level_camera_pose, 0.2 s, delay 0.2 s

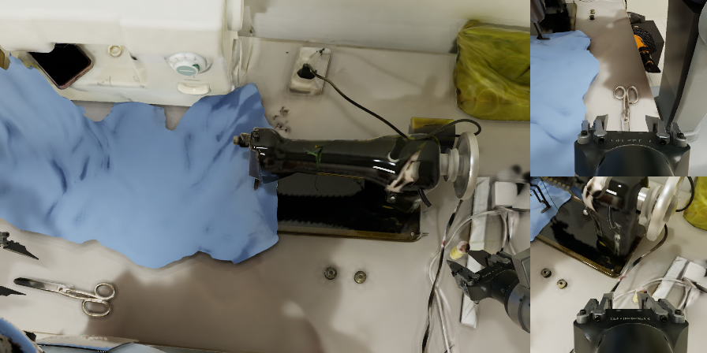R 314 1086 232, -23 84 49, 91 1 42, 36. L -386 1104 208, 69 71 -17, -23 0 -97, 59. Camera 1190, 0 95 32, 100 0 0
R579772308477584549591501542036 L404776302569571483477500403059

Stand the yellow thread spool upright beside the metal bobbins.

R584775310475584548589500545037 L404776302569571483477500403060
